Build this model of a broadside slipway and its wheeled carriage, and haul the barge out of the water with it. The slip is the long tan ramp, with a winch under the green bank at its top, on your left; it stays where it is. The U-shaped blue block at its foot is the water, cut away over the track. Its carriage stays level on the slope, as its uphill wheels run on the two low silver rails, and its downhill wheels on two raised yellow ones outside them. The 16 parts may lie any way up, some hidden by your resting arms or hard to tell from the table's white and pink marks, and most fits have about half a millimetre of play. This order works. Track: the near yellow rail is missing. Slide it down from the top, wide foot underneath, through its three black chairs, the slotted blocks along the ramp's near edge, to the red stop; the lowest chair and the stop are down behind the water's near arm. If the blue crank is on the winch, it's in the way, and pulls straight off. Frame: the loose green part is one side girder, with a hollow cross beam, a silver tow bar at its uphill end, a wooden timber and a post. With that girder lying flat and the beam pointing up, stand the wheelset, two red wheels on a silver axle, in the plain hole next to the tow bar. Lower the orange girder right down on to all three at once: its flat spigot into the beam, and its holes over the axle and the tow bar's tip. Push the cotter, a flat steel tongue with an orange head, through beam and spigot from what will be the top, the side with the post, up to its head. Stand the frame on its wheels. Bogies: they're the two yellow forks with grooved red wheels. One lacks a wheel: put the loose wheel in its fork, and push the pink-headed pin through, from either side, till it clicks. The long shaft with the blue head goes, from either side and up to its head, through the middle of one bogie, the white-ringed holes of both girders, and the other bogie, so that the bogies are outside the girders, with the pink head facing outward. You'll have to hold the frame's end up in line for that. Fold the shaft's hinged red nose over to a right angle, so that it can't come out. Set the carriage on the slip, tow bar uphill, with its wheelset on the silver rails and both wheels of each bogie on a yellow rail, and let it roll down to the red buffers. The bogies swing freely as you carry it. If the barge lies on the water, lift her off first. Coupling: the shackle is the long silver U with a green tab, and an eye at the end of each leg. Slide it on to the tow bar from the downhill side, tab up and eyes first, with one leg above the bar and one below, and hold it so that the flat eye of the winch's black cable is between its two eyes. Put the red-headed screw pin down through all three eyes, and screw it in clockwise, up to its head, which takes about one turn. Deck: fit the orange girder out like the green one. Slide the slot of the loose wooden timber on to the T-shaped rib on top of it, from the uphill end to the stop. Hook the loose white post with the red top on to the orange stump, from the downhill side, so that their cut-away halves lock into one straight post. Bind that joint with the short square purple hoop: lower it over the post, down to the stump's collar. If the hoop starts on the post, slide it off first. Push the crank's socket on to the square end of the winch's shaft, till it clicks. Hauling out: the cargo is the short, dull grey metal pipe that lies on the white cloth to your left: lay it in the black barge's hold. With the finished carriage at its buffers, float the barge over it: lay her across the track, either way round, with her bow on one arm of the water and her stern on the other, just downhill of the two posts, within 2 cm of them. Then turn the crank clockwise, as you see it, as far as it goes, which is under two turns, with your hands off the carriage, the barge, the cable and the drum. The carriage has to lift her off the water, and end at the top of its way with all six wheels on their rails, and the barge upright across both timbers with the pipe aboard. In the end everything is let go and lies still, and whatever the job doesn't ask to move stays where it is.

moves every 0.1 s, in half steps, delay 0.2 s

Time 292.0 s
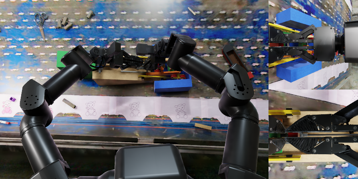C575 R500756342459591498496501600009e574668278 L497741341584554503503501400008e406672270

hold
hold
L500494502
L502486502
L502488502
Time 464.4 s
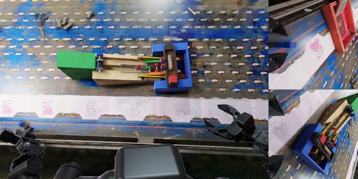C575 R570727276446564555572500570085e616654162 L333763263438565543557500582037e411696163

L493510508
L483518513
L479520517
L477520518
L481518517498500500500
L483516517
L485512515
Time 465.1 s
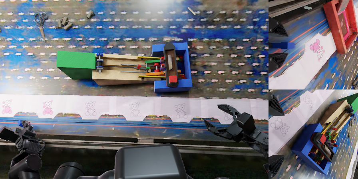C575 R570727276446564555572500570085e616654162 L328768265438566543556500583037e409698167

L489510511
L493504508
L498500504
L500498502500500500470
L500498502500500500470
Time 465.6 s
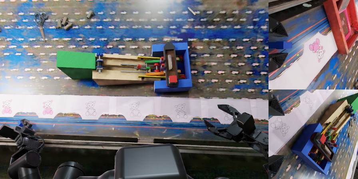C575 R570727276446564555572500570085e616654162 L326770267438566542556500583037e407700170

L500498502500500500478
L500498502500500500491
L500498502500500500491
L500498502500500500491
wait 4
L500476502
L502454502
L513416509506512506490
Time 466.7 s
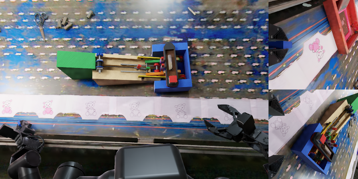C575 R570727276446564555572500570085e616654162 L327769268438566542556500583017e407698169

L531394512507524509490
L557394516507530511490
L575400521509530513490
L596418529509530513490e531472454
L604430533509530513490e533478462
